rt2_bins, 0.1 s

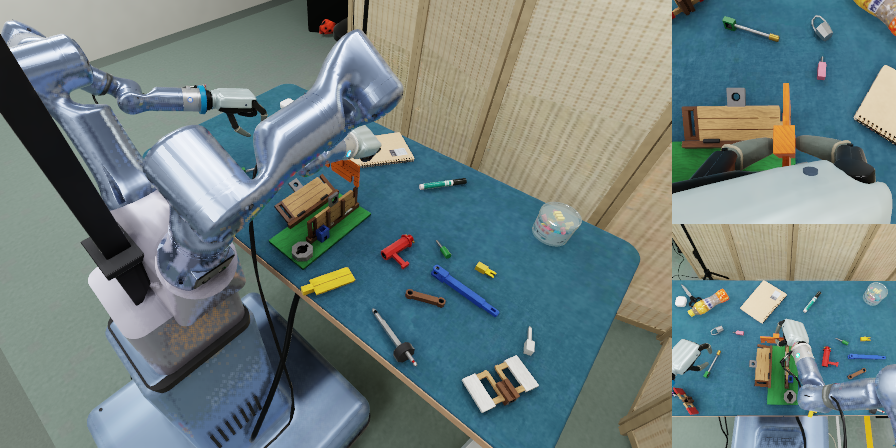R 465 18 186, 1 65 -76, 100 -1 1, 17, tips -6 77 132, -4 118 139, -12 86 85, -30 85 81, -49 91 78. L 382 268 174, 12 -42 -90, 93 -26 25, 31, tips -8 68 135, -6 122 142, 5 86 86, 23 87 81, 41 93 79. Camera -130 -521 780, 49 47 -73, 68 -73 0

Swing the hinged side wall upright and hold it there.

0 128 128 128 128 128 128 255 128 128 128 128 128 128 128 128 128 128 128 128 128 128 128 128 121 122 115 135 130 157 128 127 128 128 129 128 128 128 128 128 128 128 128 128 128
